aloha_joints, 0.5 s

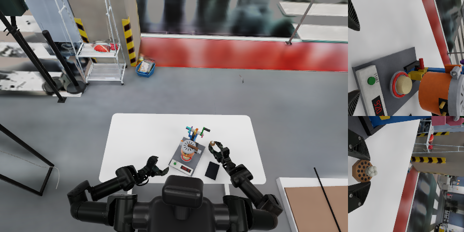R joints -8 -53 36 -94 -45 -3 -6, 550 -265 74, 88 32 -34, 37 -93 8, 40. L joints -21 65 -59 -127 54 18 17, 395 90 82, 61 -55 -57, -67 -74 0, 96. Camera -109 45 1399, 56 -1 -83, 2 -100 2
[-0.358, 1.142, -1.023, -2.211, 0.948, 0.317, 0.294, 1.00, -0.148, -0.926, 0.628, -1.633, -0.777, -0.060, -0.097, 0.41]

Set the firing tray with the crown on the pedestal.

[-0.358, 1.142, -1.023, -2.211, 0.948, 0.317, 0.294, 1.00, 0.060, -1.041, 0.584, -1.884, -0.808, -0.041, -0.208, 0.00]
